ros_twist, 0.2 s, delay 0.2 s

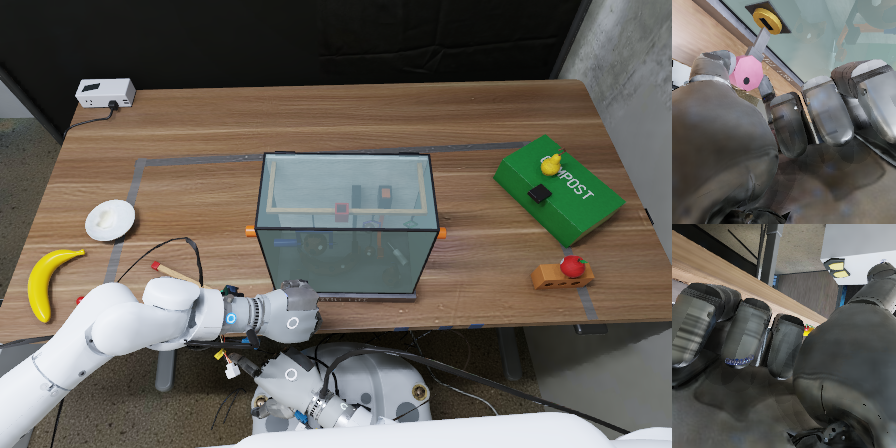R 197 183 8, 23 48 -85, -85 -32 -41, 95, tips -76 -113 229, -77 -228 226, -28 -145 132, -7 -147 129, 13 -153 122. L 312 87 86, 67 -3 -74, -1 -100 4, 28, tips -66 149 218, -68 188 219, -33 152 123, -12 153 120, 8 160 113. Camera 33 31 868, 51 -3 -86, -7 -100 0

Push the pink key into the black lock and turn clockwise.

right_twist: {linear: {x: 0.000, y: 0.000, z: 0.000}, angular: {x: 0.00, y: 0.00, z: 0.00}}
right_gripper: {position: 0.095}
right_thumb: {thumb_x: 0.000, thumb_y: 0.000, thumb_z: 0.000}
right_index: {index_x: 0.000, index_y: 0.000, index_z: 0.000}
right_middle: {middle_x: 0.000, middle_y: 0.000, middle_z: 0.000}
right_ring: {ring_x: 0.000, ring_y: 0.000, ring_z: 0.000}
right_little: {little_x: 0.000, little_y: 0.000, little_z: 0.000}
left_twist: {linear: {x: 0.012, y: 0.001, z: 0.008}, angular: {x: -0.06, y: -0.09, z: 0.08}}
left_gripper: {position: 0.000}
left_thumb: {thumb_x: 0.000, thumb_y: 0.000, thumb_z: 0.000}
left_index: {index_x: 0.000, index_y: 0.000, index_z: 0.000}
left_middle: {middle_x: 0.000, middle_y: 0.000, middle_z: 0.000}
left_ring: {ring_x: 0.000, ring_y: 0.000, ring_z: 0.000}
left_little: {little_x: 0.000, little_y: 0.000, little_z: 0.000}
